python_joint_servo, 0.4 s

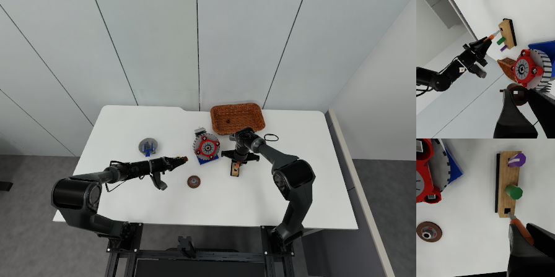R joints 26 107 -71 -4 62 33, 306 -159 115, -3 0 -100, -12 -99 0, 16. L joints -6 89 -26 76 -57 94, 269 98 200, 37 -87 -32, 46 47 -75, 28. Camera -117 -13 1014, 52 -1 -85, 2 -100 2
right.servo_j([0.458, 1.863, -1.247, -0.073, 1.076, 0.578])
right.gripper.move(0.016)
left.servo_j([-0.100, 1.553, -0.454, 1.331, -0.992, 1.639])
left.gripper.move(0.028)

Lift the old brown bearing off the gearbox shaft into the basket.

right.gripper.move(0.000)
left.servo_j([-0.100, 1.555, -0.459, 1.330, -0.994, 1.644])
left.gripper.move(0.000)
